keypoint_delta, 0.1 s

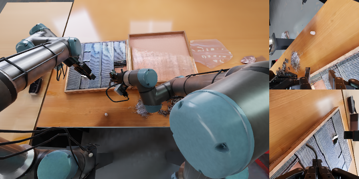R -136 689 378, -60 71 37, -61 -71 36, 4. L -244 653 373, 60 71 -36, -61 70 37, 42. Camera 787, -1 91 42, 100 2 0

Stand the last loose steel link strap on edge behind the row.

R500500500497496502502503499 L411471487502498497496504501
